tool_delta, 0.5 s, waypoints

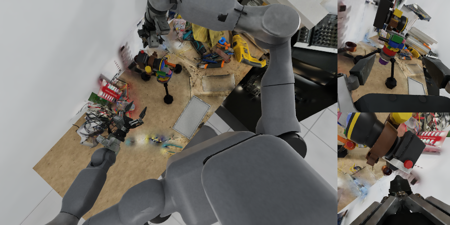R -114 782 403, -32 94 -12, -87 -34 -35, 0. L -142 845 139, 50 13 86, 81 -44 -40, 87. Camera 1094, 0 99 12, 100 0 0

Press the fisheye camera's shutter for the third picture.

R512515477506493497500 L500500500500500500501
